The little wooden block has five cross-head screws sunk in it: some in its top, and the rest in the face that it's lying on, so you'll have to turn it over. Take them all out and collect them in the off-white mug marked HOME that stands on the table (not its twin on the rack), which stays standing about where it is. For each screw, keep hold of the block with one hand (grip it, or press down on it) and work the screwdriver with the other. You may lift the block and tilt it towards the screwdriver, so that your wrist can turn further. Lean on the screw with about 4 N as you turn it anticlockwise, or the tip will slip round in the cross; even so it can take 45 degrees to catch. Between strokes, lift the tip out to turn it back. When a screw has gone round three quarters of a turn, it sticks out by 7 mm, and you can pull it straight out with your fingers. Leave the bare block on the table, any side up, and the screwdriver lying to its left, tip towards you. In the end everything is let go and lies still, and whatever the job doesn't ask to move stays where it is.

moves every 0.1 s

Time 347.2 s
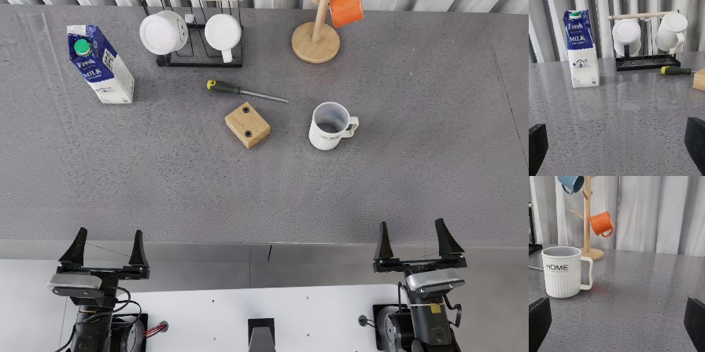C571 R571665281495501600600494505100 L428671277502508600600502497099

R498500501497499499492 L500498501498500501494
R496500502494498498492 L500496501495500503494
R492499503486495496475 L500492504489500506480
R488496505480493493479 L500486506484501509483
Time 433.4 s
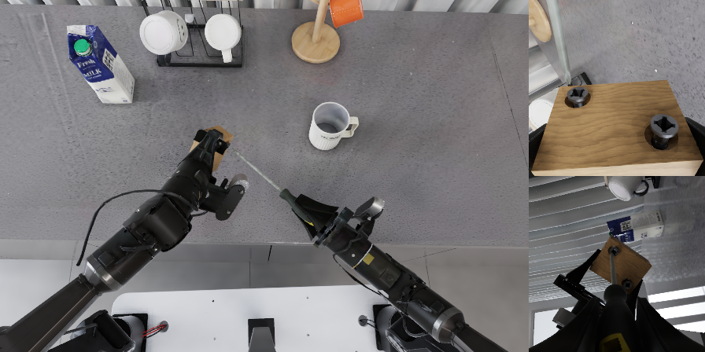C571 R518657289424500565487598486027 L472655313513567573455570445088

R500501500497500503490
hold
hold
hold
hold
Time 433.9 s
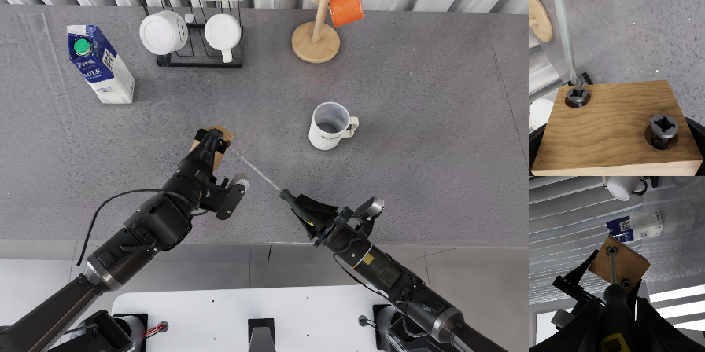C571 R518657289424500565487598485027 L472655313513567573455570445088

hold
hold
hold
hold
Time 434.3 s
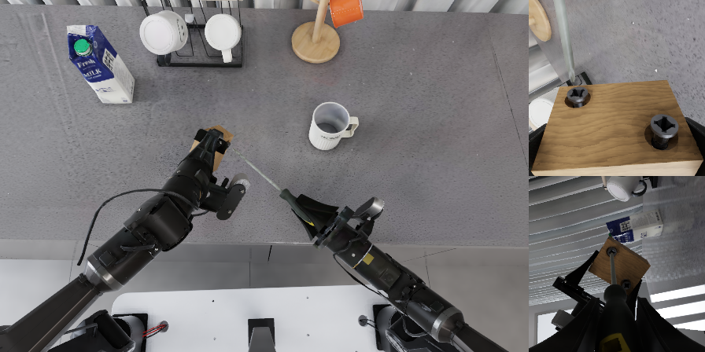C571 R518657289424500565486598484027 L472655313513567573455570444088

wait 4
L501499499501501500490
hold
L501499499
hold
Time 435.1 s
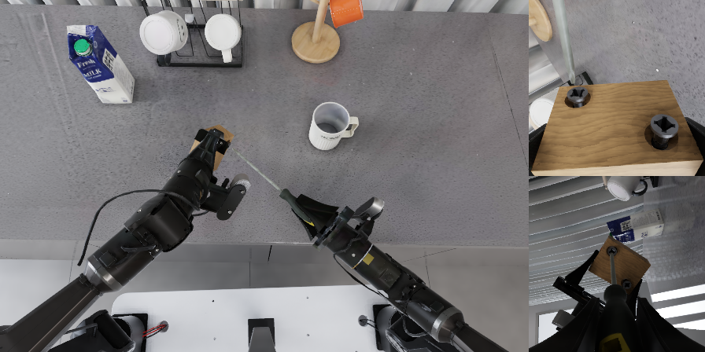C571 R518657289424499565486598484027 L472655313513566574455570445088

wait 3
L503499498500501499490
L506499496500502499490
L507499496500503499490
L507499496
L513499491500505500490
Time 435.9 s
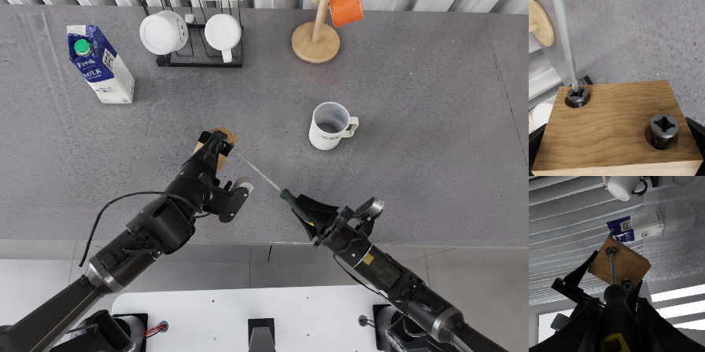C571 R518657289424499565486598484027 L474655312515566573453570446088

L521499486500508499490
L516499489500506499490
L513499492500505499490
R500499502509501491490 L513498493500505498490
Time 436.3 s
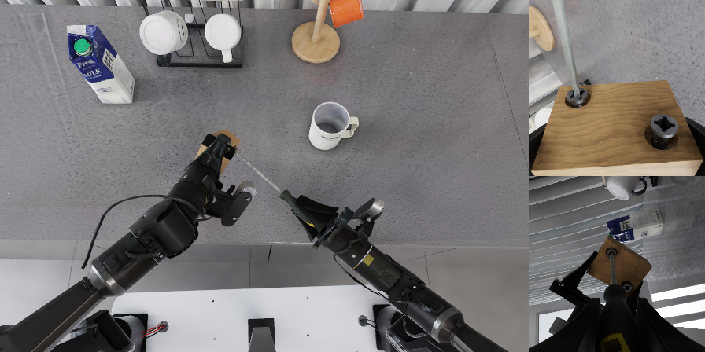C571 R518657289424499565486598485027 L475655311515567573452569446088

R500499502518501483490 L513498493500505498490
R501498502534502469490 L513498493501505498490
R501498502545503458490 L513498493501505498490
R500497502553503452490 L514498494501505498490
